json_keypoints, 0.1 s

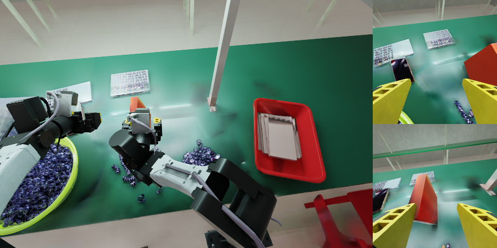R 425 11 176, 95 -11 -29, -14 -99 -8, 72. L 490 221 186, 75 -27 -60, -31 -95 3, 94. Camera 68 -68 705, 50 -11 -86, -21 -98 0
{"right": {"points": [310.4, 24.6, 210.3, 431.0, 56.8, 179.6, 418.2, -34.0, 171.9]}, "left": {"points": [399.8, 253.5, 258.7, 472.0, 167.3, 188.1, 507.8, 275.1, 184.5]}}

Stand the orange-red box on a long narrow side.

{"right": {"points": [324.8, 14.6, 211.2, 441.7, 49.1, 170.5, 431.9, -42.1, 168.4]}, "left": {"points": [399.8, 253.6, 258.7, 471.9, 167.3, 188.1, 507.7, 275.4, 184.4]}}
